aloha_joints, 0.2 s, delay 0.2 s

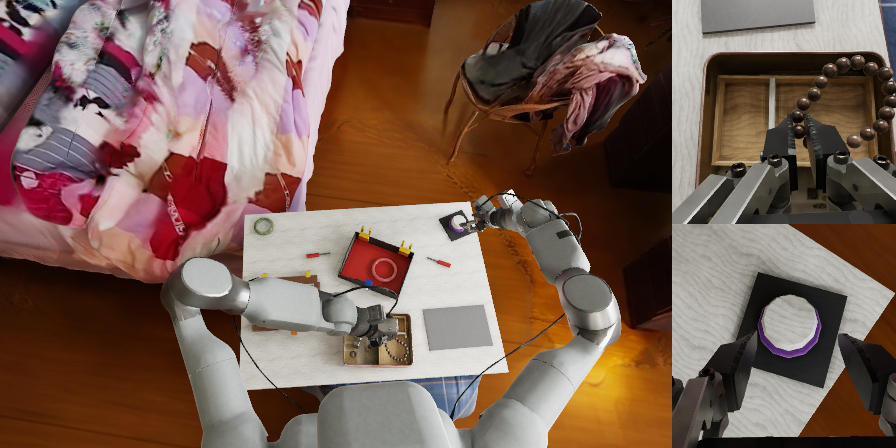R joints 25 41 -96 46 79 -16 -40, 666 -418 99, 41 29 -86, 58 -81 0, 57. L joints -33 -72 99 -110 -82 22 0, 304 -118 105, -3 -50 -87, -100 3 2, 8. Camera 49 49 1391, 44 -2 -90, -6 -100 -1
[-0.582, -1.248, 1.727, -1.922, -1.430, 0.377, 0.002, 0.08, 0.428, 0.713, -1.667, 0.811, 1.378, -0.283, -0.694, 0.57]

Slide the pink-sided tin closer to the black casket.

[-0.582, -1.248, 1.727, -1.921, -1.430, 0.377, 0.001, 0.00, 0.420, 0.721, -1.663, 0.789, 1.385, -0.287, -0.699, 0.58]
